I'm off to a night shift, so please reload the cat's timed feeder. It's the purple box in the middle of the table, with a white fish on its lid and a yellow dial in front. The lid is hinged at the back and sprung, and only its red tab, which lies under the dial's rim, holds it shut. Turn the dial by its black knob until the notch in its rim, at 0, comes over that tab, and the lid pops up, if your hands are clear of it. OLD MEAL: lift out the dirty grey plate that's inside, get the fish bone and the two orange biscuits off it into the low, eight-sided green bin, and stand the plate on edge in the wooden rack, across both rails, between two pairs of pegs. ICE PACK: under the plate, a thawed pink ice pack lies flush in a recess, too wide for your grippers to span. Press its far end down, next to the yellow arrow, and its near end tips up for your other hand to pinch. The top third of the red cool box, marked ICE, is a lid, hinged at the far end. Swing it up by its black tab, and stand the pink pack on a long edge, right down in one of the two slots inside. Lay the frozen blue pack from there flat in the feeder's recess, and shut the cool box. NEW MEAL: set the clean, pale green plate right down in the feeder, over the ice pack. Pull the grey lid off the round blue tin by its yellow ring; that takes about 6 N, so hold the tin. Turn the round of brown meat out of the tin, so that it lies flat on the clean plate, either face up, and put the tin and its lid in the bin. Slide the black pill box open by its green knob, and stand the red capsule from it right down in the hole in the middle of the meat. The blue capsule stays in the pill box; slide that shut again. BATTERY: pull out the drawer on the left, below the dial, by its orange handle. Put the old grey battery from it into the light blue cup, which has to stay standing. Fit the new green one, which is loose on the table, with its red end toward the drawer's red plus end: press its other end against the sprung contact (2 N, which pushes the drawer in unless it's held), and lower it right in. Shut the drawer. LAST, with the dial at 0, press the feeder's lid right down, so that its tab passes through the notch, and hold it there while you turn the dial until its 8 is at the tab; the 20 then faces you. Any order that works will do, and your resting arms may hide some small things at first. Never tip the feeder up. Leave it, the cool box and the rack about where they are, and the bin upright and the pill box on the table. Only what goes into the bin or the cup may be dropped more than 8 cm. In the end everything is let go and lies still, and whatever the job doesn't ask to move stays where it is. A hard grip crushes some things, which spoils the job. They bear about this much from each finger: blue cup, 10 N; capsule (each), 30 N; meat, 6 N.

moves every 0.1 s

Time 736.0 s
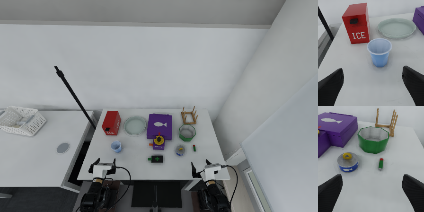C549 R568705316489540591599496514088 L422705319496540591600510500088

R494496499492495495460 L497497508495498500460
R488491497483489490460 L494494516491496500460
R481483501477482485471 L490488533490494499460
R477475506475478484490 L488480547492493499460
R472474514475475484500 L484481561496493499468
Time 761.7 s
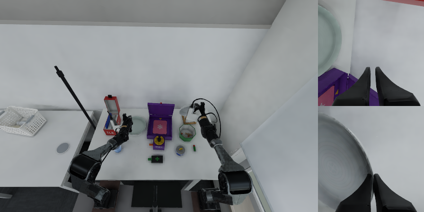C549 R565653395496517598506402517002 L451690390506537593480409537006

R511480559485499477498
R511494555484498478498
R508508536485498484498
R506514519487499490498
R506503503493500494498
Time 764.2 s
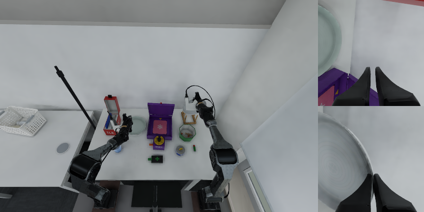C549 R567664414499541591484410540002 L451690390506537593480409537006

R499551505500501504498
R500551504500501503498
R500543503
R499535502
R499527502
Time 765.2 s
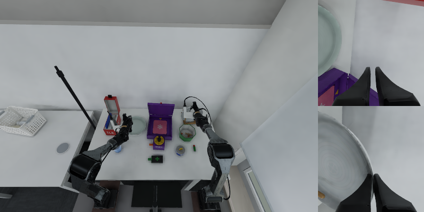C549 R568685414500541591487410541002 L451690390506537593480409537006

R498504501
R497504500
R497503500
R498503500
R498501500
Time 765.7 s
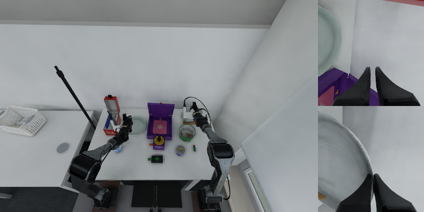C549 R568686415499541591488409540002 L451690390506537593480409537006

hold
hold
R500501500500500501523 L515508498499504500517
R500501500500500501523 L531516497498509501517
R500501500500500501515 L550526492496514502509
R500503499 L562533487495518502500
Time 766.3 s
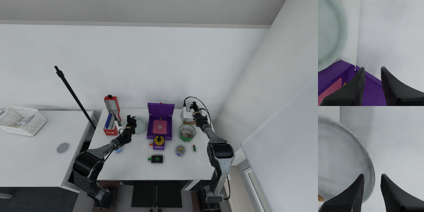C549 R568685415499539592489409539024 L461695388514540591485410542023

R501498486 L566536481494519502500
R501493474 L566537477494520502500
R495491466497501504500 L559535475494518502500
R489490466495501509500 L553533474494516502500
R475503473489505521500 L539526477495513502500
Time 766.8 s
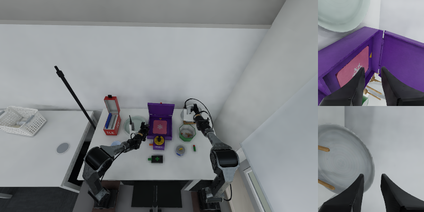C549 R565681405497541591494409541024 L485709380535548581500414551023

R464518479483509532500 L529520481496510501500
R463525483480512534500 L516511488498505501500
R473521488484512526500 L508506493
R476518489483515525500 L502503496
R475521487482520526500 L500501497
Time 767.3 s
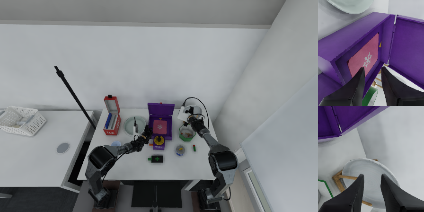C549 R553686399492555583532423555024 L491713376540550577505415553023

R472525483479525529500 L500501497
R475528482478530529500 L500501497
R478528481479533526500 L500501498
R479525482481535525500
R478523482484537523500
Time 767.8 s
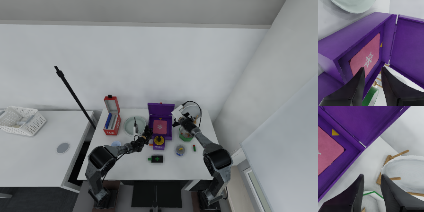C549 R539694392495572569582464544024 L491713376539551577505416553023

R475523483486538522500
R473525483487539521500
R471536492490539519500
R469546500492539517500
R470544515498528511500
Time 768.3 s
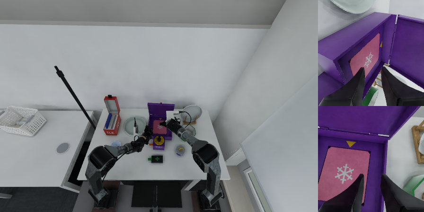C549 R522706389500580560600500499024 L491713376539550577505415553023

R472537527504518506500
R482519530507507499500
R490504529509500495500
R501496519507499493500
R508494510504500493500
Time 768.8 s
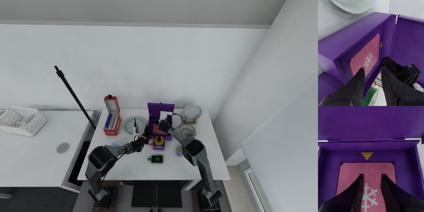C549 R511715398499575566599507493024 L491713376539550577505415553023

R512495504502501493500
R513496502501502493500
R513497502501502493500
R514497501501502493500
R513498501500503494500
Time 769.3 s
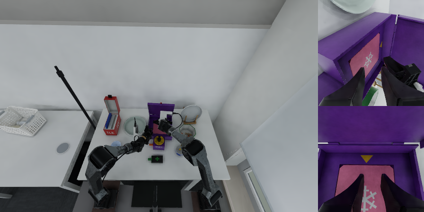C549 R512714399501574567600505494024 L491713376539550577505415553023

R510498500500503496500
R507499500500502497500
R504499500
hold
hold
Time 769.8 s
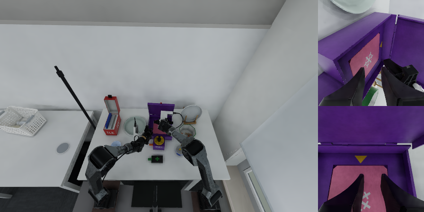C549 R514714399504574567600501492024 L491713376539550577505415553023

hold
hold
R500508507500500500476
R501516514500500500476
R501521515500500500490
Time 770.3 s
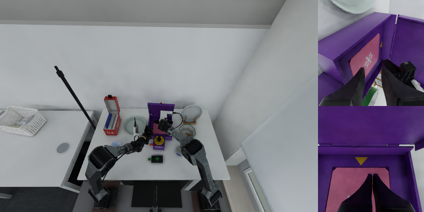C549 R514716401505574567600501492000 L491713376539550577505415553023

R502523514
R501518510
R500514507
R500512505
R500512503
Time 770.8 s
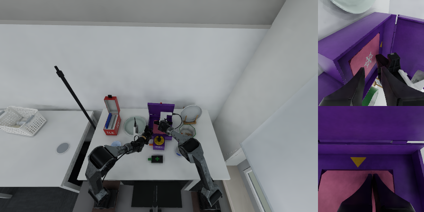C549 R514722404505574567600501492000 L491713376539550577505415553023

R501509502
R501509501
R502509499
R503509499
R503509499
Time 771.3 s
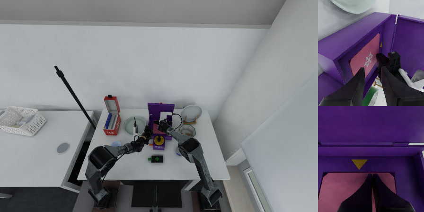C549 R514722404504573568600502492000 L491713376539550577505415553023

R503509499
R503508499
R503507498
R502505498
R502504498
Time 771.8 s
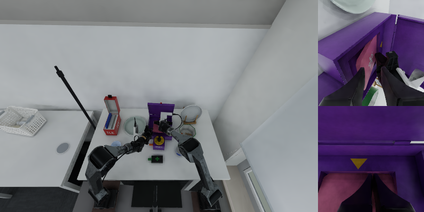C549 R514724404504573568600502493000 L491713376539550577505415553023

R501502498
R501501499
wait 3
L500502500
L501505500
L502508500
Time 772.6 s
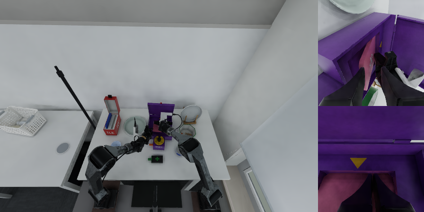C549 R514724404504573568600502493000 L491713376539550577505415553023

L503511499
L503513499
L503513499
L503513499
L503512499
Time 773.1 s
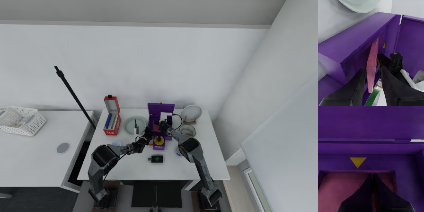C549 R514724404504574567600502492000 L491717376539550578504415553023

L504512501
L504511503
L505510504
L500500500
hold
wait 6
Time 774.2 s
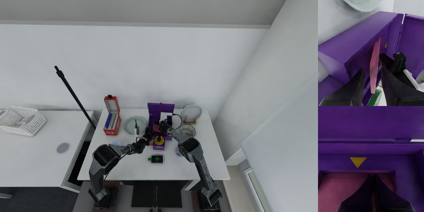C549 R514724404504574567600502492000 L492718375539550577504415553023

hold
L499504494
L497506488
L497505489
L499503492
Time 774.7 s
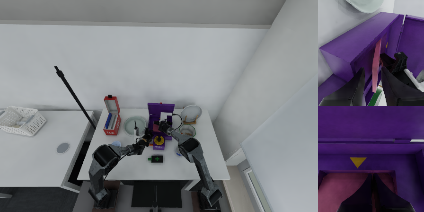C549 R514724404504574567600502492000 L491718374539549578504415552023

L500504493
L500504494
L500504494
L500504494
L500504495
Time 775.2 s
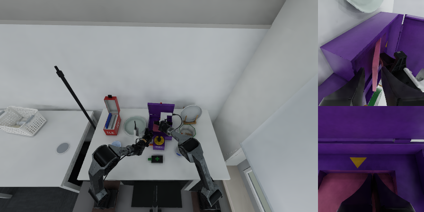C549 R514724404504574567600502492000 L491718373539549578504414552023

L500504496
L500504497
L500504497
L500504498
L501505500498501501500
L502507503497501501500
L503508505497501501500
L503508506497501501500
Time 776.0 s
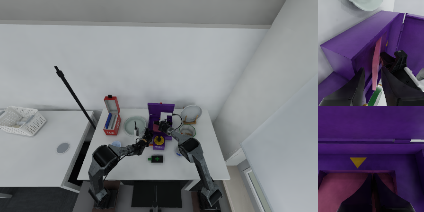C549 R514724404504574567600502492000 L492718373540549577504415552023

L503509508498501502500
L503509509
L502510510
L501509510
L500500500500500500500
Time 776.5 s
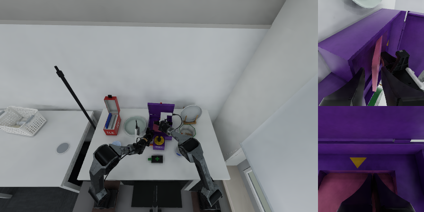C549 R514724404504574567600502492000 L493719375540550577505415553023

hold
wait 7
L496499498
L492497494499499501500
L492498494
L494498496
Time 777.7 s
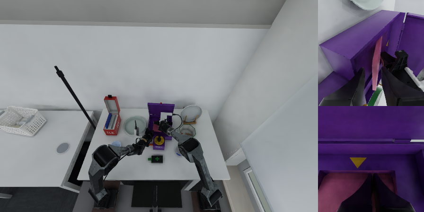C549 R514724404504574567600502492000 L492718373540550577504415553023

L496499498
L497499499
L497499499
L497500499
L498500499
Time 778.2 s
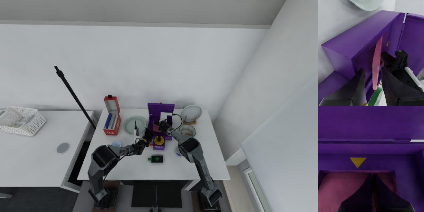C549 R514724404504574567600502492000 L492718373540551577505415553023

hold
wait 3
L500502503
L501503506
L502504508
L503505508500501499500
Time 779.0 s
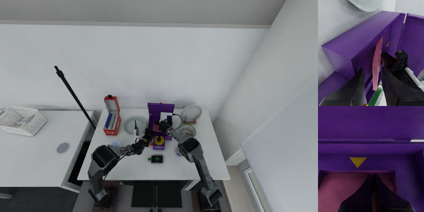C549 R514724404504574567600502492000 L491718373539551576505416554023

L504505510
L505505510
L506505511
L505504510
L506504510
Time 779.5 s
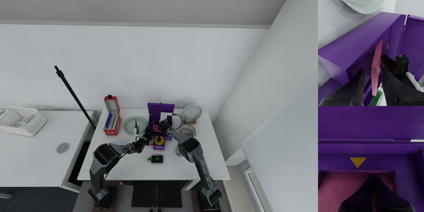C549 R514724404504574567600502492000 L491719377540551576505416553023

L500500500500500500500
L500500500
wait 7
L500499495
L500498491
L499497488
L500496486
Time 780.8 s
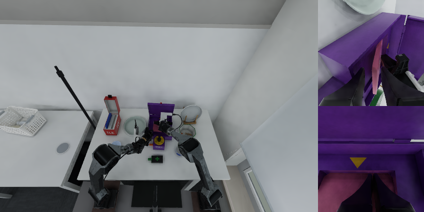C549 R514724404504574567600502492000 L491719375540551576505416554023

L501497490
L501498494
L502499496
L502499497
L502499497
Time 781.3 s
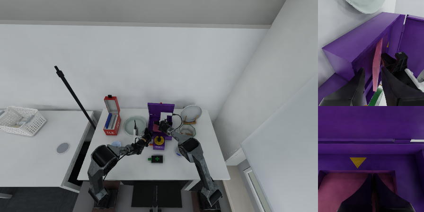C549 R514724404504574567600502492000 L491718373539551576505416554023

L502500497
L502500498
L502500498
L501500498
hold
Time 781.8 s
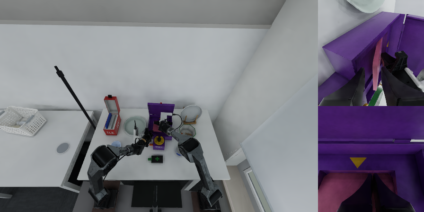C549 R514724404504574567600502492000 L491718373539551577505416553023

hold
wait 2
R500503500 L501496502498500499500
R500505500 L501493504496500499500
R500505500 L501490505495500499500
R501504500 L500488507495500499500
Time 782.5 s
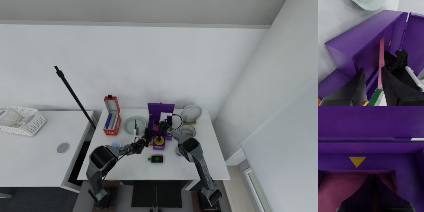C549 R514725404504574567600502492000 L491718372540554574506418557023

R501503499 L499488508
L499489509
L499489509
R501502499 L499489509502498499500
L499489509502498499500
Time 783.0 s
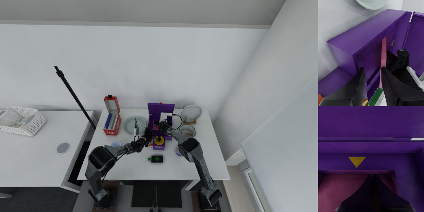C549 R514725404504574568600502492000 L491718372540558571507421561023

L499489509503499498500
L499489508503499498500
L500490508503499498500
L500491507503499498500
L500493504
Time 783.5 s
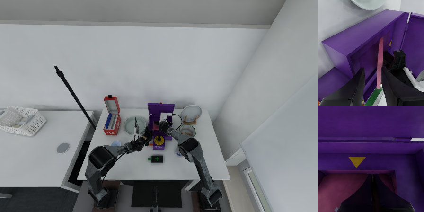C549 R515725404504573568600501492000 L492716373540557571506421560023

L499495502
L500496502
L500498501
hold
hold
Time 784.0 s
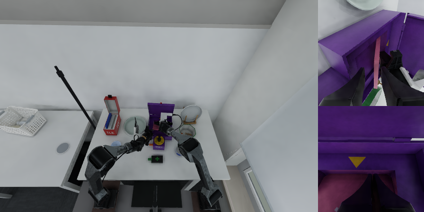C549 R515725404504573568600501492000 L491715374540556573505420559023

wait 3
L501501503
L502502505
L502503508
L502505508
L502508507
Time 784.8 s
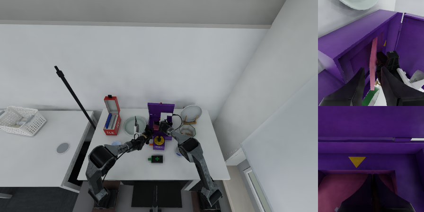C549 R515725404504573568600501492000 L492714376541554573504419558023

L503508507
L504509507499500501500
L503508507
L503507507
L503506507
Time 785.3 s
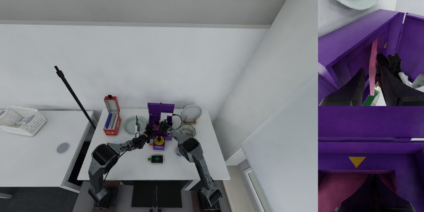C549 R515725404504573568600502492000 L493716379541554573504419558023

L504506508
L504507507
L503507507
L503507507
L503506507
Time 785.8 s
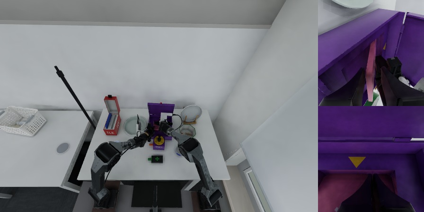C549 R515725404504573568600502492000 L495717382540554574504418558023

L504506506
L502505503
L501504501
L500503500
L500503500
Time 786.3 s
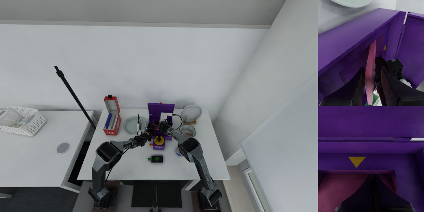C549 R515725404504573568600502492000 L495718384540554574504419558023

L501503500
L500502500
hold
hold
hold
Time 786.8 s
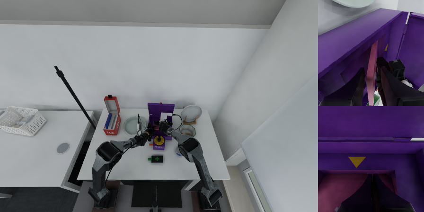C549 R515725404504573568600502492000 L495719384540555573505419559023

L500500500501500500476
L500500500501500500476
L500499500501500500490
L500502499499499498491
L500502499499498498491
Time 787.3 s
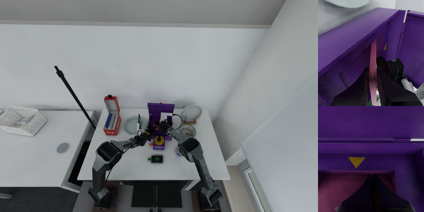C549 R515725404504573568600502492000 L496718384541555573507418557010

L500501499499498498491
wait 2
R499487500502499501500 L499502500
R499474499504498501500
R506464495504498501500 L499502500
R513454493505497501500 L499502499
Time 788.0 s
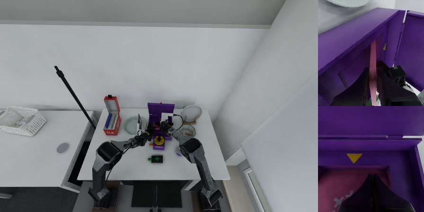C549 R516722401504574567600502492000 L496718384540554574506418557009

R526453486505498501500 L499502500
R538455482505498501500 L499502500
R536464484505498501500 L499493501
R528471489505498501500 L499485502501500500491
R513477498506497501500 L499478502502500500491
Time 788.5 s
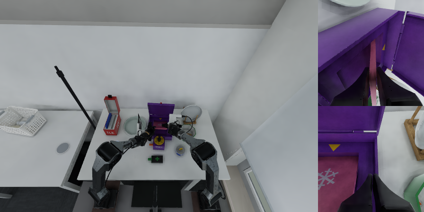C549 R530713390505575566600501492000 L496717384540554574503419558009

R503481505506497501500 L498472501503500500491
R498483510506497501500 L496465494503501502491
R497484511505498501500 L493462487503502504492
R498484511505498501500 L492463485504503504492
R498484511505498501500 L491467485504504504492
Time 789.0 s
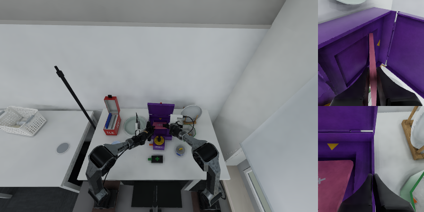C549 R531712390504574567600501492000 L494709379539556573500421561009

R497485510505498501500 L493475492504504504492
R497488508504498501500 L497482497505504504492
R498492505 L501486500505504504492
R499496503 L502488500505504504492
L502487501505504504492
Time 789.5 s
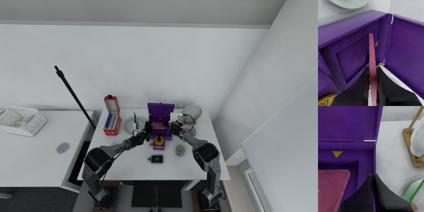C549 R530709392502572570600503494000 L492707378539556573500421561009

L502487501505505504492
L502489501504504503492
L502492501503503502492
L502495501502502502492
L501497501
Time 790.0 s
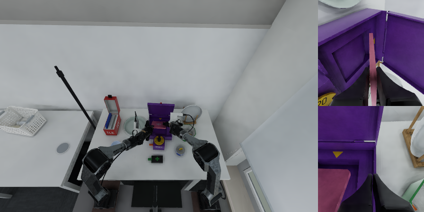C549 R530709392502572570600503494000 L492704378540555573505419558009

L501497501
hold
hold
hold
hold
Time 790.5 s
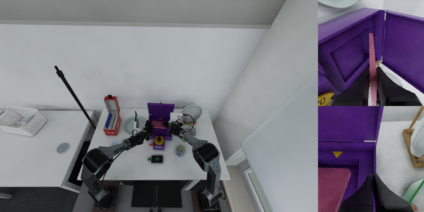C549 R530709392502572570600503494000 L493703378540555574506418558009

hold
R515502486493501495537
R530503472487503491537
R541508450476501488525
R545515434468500487506
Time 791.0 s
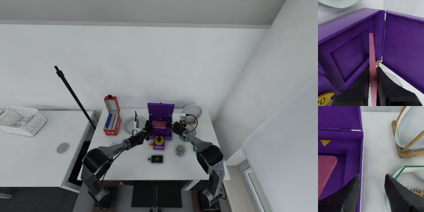C549 R538707384509580559600493494036 L493703378540555574505418558009

R535520421462494490500 L489488500505502503492
R525523413459490494500 L477475500509504506492
R513522414460486500500 L453476500511503512492
R504521417462485504500 L435485500511502518492
R498517432469487506500 L425491500512501524492
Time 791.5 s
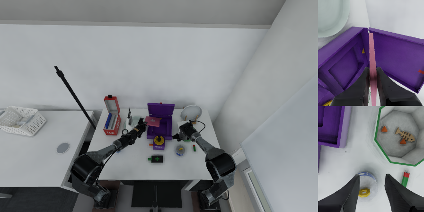C549 R546709357507597521599491512036 L480694379538549578516413547009

R496515444475490506500 L423492501513502528492
R497514463482495504500 L426488504515504533492
R498513476487498501500 L430485507517505536492
R499513483490500500500 L438484507517507539492
R499513485492501500500 L444484505516509541492
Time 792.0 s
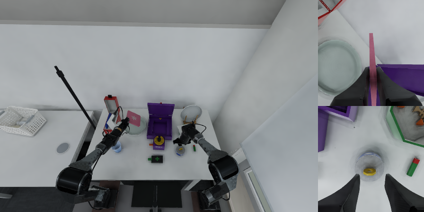C549 R545710347500600507598498522036 L448688381520545587556422528009

R499513486492501500500 L449487502513510542492
R499513486492501500500 L452492499510511542492
R499512488493501500500 L452498496506510543492
R500510492495501500500 L451502494503509543492
R500507495496500499500 L455492501504508541492
